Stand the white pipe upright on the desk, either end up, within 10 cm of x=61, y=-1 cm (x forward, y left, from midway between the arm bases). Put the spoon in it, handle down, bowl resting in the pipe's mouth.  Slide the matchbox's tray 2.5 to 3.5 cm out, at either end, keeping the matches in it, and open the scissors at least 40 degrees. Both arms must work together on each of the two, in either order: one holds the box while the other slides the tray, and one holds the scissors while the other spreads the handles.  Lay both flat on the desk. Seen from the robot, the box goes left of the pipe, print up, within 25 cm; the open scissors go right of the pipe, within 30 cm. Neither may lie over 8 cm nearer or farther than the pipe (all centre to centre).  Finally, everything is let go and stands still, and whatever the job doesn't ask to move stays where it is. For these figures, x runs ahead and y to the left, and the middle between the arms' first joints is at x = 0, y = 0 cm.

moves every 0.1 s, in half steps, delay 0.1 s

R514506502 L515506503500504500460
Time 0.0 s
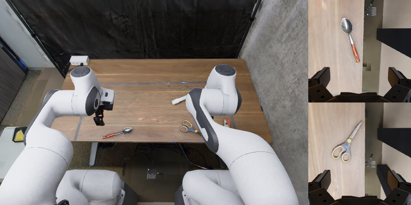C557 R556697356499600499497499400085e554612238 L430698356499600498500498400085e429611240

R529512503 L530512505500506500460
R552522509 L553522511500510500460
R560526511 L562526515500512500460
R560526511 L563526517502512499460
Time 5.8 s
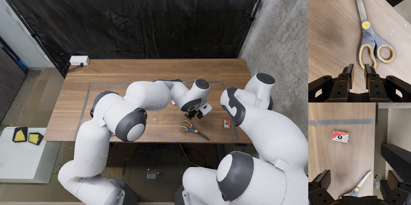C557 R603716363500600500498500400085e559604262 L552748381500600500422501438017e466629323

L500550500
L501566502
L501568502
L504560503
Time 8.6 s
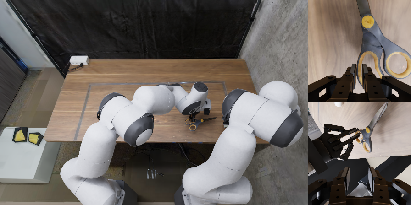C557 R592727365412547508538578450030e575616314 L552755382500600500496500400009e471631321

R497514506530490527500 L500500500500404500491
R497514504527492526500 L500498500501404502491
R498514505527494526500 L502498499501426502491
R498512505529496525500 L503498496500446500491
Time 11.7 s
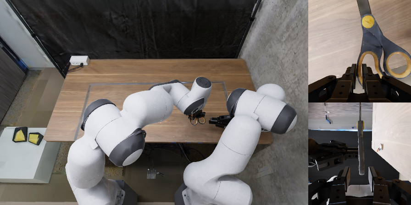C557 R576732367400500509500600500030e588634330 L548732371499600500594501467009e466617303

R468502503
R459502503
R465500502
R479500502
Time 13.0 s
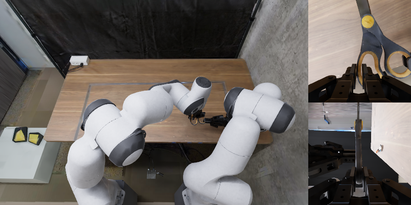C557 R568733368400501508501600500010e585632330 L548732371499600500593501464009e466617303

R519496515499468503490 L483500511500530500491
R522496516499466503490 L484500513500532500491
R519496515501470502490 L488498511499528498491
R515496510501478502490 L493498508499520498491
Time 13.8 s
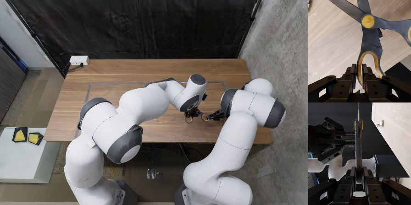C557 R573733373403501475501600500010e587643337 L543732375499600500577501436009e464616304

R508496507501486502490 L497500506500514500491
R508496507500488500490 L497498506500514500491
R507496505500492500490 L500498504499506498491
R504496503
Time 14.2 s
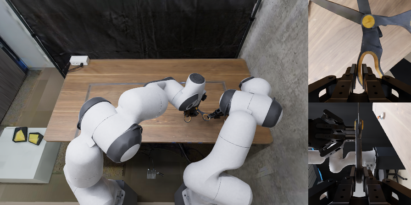C557 R575733375406500465500600500010e587647340 L542731377499600500570501429009e463616305

hold
hold
hold
hold
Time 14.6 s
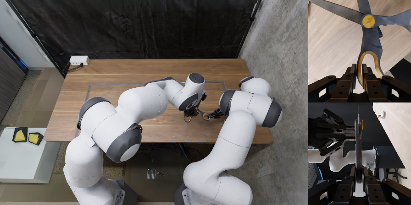C557 R575733375407500464500600500010e588648340 L542731377499600500570500429009e463616305

R500498500498500501520
R500498500498500501520
R500498500500498500520
R500502500500500500512
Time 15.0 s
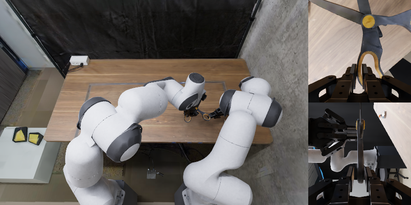C557 R575732375407499464500600500018e588648340 L542731377499600500570500429009e463616305

hold
hold
R511502503
R521502509
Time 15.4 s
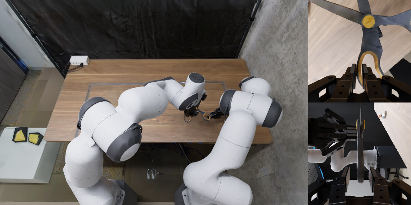C557 R575732375407499464499600500030e588648340 L542731377499600500570500429009e463616305

R543502518 L488506506
R557502522 L473512514
R548502518 L453520527
R528502510 L444524531
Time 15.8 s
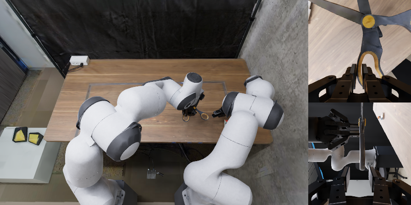C557 R582732378406500465500600500030e592652340 L540733378499600499570500429009e462616306

R512502505 L445522529
R505502504487498493500 L447522528
R504502500474498489500 L447522528
R500500500469498489500 L442524531
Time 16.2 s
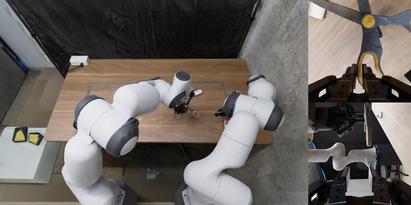C557 R587733379407500464501600496030e594656340 L528737385499600500570500429009e460616308

R498502501483498493500 L465518519
R499502503469500489500 L467518519
R501502502449500479500 L460520523
R499502503441500477500 L437528535
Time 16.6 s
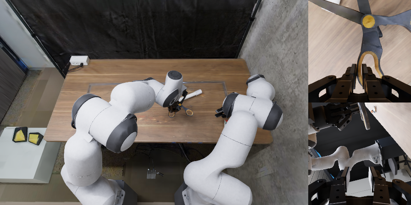C557 R587733379407499464511595469030e593656341 L518742390499600500570500428009e458617310

R497502504465500485500 L460518523
R499500503466500486500 L471516518
R502502499449500479500 L464518521
R500502500441500477500 L437530535
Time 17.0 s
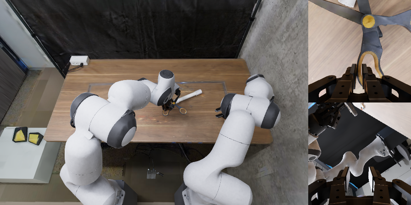C557 R587733379407500464522580444030e592657342 L510745395499600500570500428009e457617313

R497502504463500485500 L457520525
R497500504463500485500 L473522517
R500500500446500479500 L469530518
R499500503441500477500 L448546530
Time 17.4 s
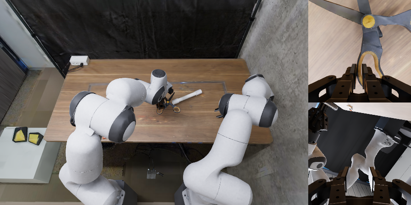C557 R587733379407500464532547417030e590658344 L500751401499600500570500428009e456620317

R497502504432500473500 L450554530
R499502503421500469500 L468554521
R499500503447500480500 L484538513
R499500503443500478500 L490530507
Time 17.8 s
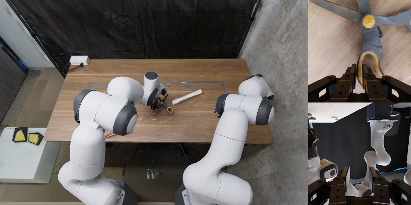C557 R587733379407500464536498407030e588659345 L491760406499600499570500429009e456624323

R501502502419500466500 L497524504
R500500504409500464500 L501524502
R497500504410500466500 L501522502
R499502503410500466500 L501504502502500499514
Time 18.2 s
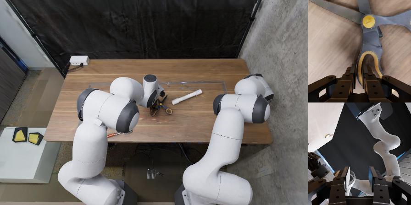C557 R587733379407500464528435429030e585660347 L490767407499600500570500429009e457627326

R499502503411500463500 L499500498500500500508
R500500504431500471500 L499500498500500500508
R498500505451500480500
R501504502474502484528 L499486498
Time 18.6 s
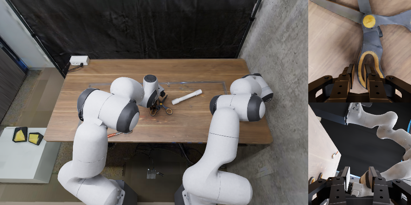C557 R587733379407500464508403478030e582662349 L490767407500600500570500429016e457627326

R505506502494502488528 L499472498
R510508502500502478526 L499448498
R512510501498500470517 L496434497
R505506497498500479509 L495452496
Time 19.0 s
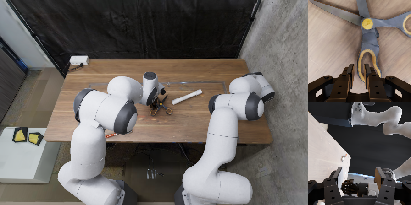C557 R589735379407510465495401485053e580660349 L490760407500600500570500429016e455624324

R505508497498500479500 L497470495
R514522497498504470500 L498482496
R520516499499504460500 L497484499
R513508500500504462500 L497488499
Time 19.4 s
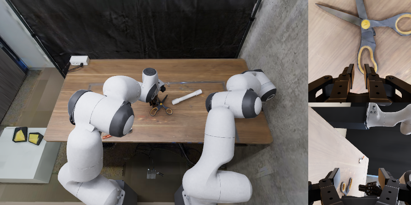C557 R592738379410525466478403487058e576656348 L490754407500600500570500428016e453621320

R512516498498504462500 L496502497
R514520497498506462500 L499504498
R516518496501508463500
R517512498501510463500
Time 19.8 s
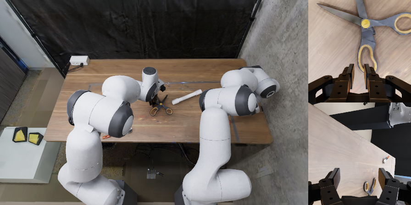C557 R596740380419549468452413489058e566647346 L490752407500600500570500428016e453620320

R516514496499510464500
R517516498501508463500
R515516499501510463500
R514514497503512462500
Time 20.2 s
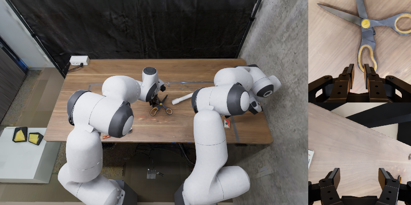C557 R600743380432569474430429493058e556640343 L490752407500600500570500428016e453620320

R517514498504512464500
R518514500505512466500
R518514500505512466500
R520514499507514465500
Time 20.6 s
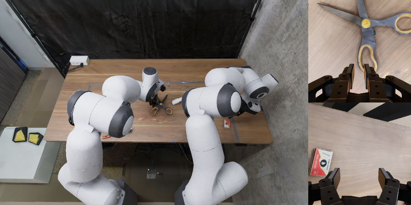C557 R605746380453586482412452499058e544634338 L490752407500600500570500429016e453620319

R515512499507514465500
R515512499509514466500
R516512501510514468500
R515512499508514471500
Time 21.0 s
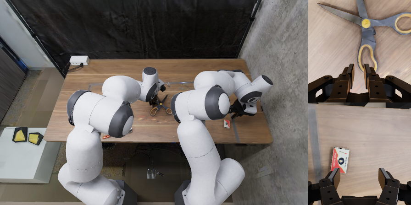C557 R609749380472595489404472506058e535632334 L490752407500600500570500429016e453620319

R512508498505508479500
R512506501506508481500
R513506500508510480500
R512506498505508479500
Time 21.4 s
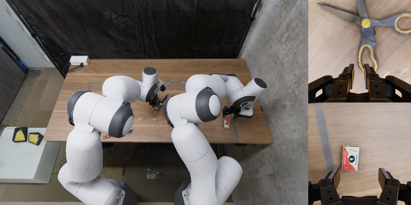C557 R612751381489599497401490514058e526633331 L490752407500600500570500429016e453620319

R506508499505506484500
R508504503504506487500
R506500499503504494500
hold
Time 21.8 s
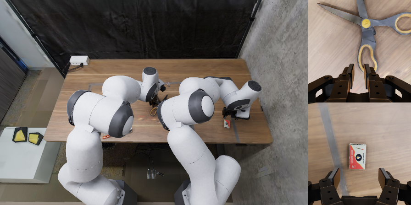C557 R614752380500600500402500518058e522634330 L490752407500600500570500429016e453620319

hold
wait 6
R501516502
R501530502
R505556502499502498500
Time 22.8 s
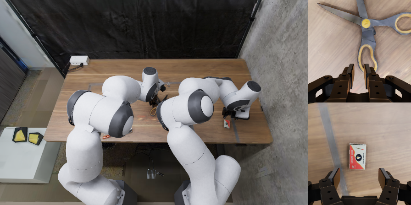C557 R613753380500600500402500519058e522635330 L490752407500600500570500429016e453620319

R509570504499504498500
R507548505
R505534506
R501528506
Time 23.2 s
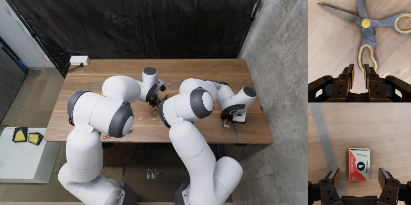C557 R614764380500600499402501520058e524640336 L490752407500600500570500429016e453620319

R501532502
R505522502
R503504505502500499460
R500500504500500500460
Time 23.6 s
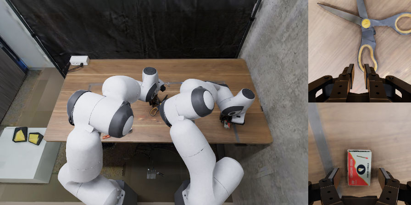C557 R614769381501600500402501520057e525642338 L490752407500600500570500429016e453620319

R500502500500500500460
R500502500500500500460
R501502502500500500462
R500502500500500500466
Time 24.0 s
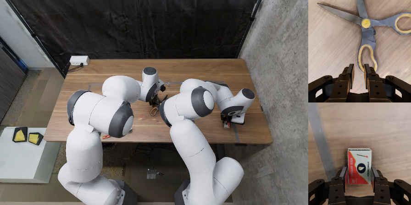C557 R614768381501600500402501520034e525641337 L490752407500600500570500429016e453620319

R500502500500500500466
R500502500500500500466
R500490500
R500478500
R500454500
R498438501
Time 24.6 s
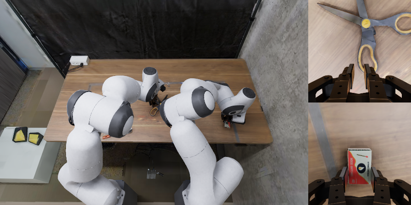C557 R615766381501600500402501520033e525640336 L490752407500600500570500429016e453620319

R497446499
R498464496
R500488496498478501490
R499496498498454501490
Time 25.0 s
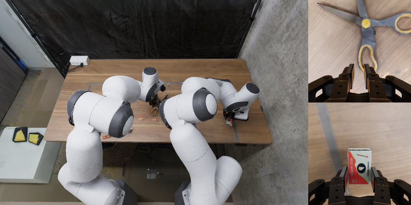C557 R615757381500600501402500520033e524634332 L490752407500600500570500429016e453620319

R501498502500424500490
R504500500500402500490
R502500499501396502490
R504500498501396502490
